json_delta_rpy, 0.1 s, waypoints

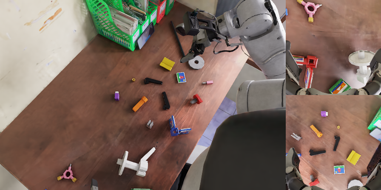R 250 -445 327, 76 31 -58, 39 -92 2, 121. L 394 135 162, 57 -46 -68, -26 -89 38, 121. Camera 229 -14 903, 12 -34 -93, -94 -34 0

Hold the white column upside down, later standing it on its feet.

{"left": {"position": {"x": -62.9, "y": -54.0, "z": -44.2}, "rotation": {"roll": -10.4, "pitch": 12.2, "yaw": -6.1}}}
